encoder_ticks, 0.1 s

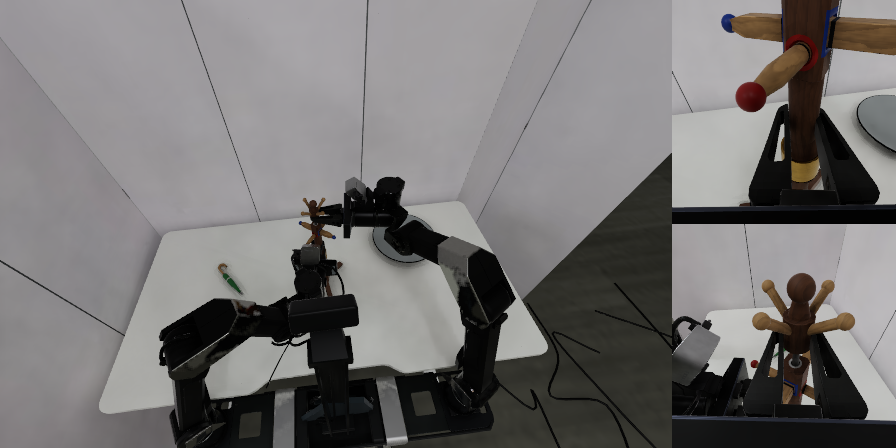R joints 29 108 -84 -24 54 0, 344 2 320, 13 99 1, 99 -13 0, 22. L joints -62 111 -53 -57 51 -1, 341 8 207, 99 -17 -1, -17 -99 2, 21. Camera -122 -13 809, 66 -4 -75, -10 -99 -3
2379,3279,1089,1773,2659,2044,22,1347,3310,1442,1394,2634,2035,21

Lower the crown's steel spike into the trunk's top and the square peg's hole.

2379,3280,1098,1765,2657,2044,0,1348,3309,1443,1403,2631,2033,0
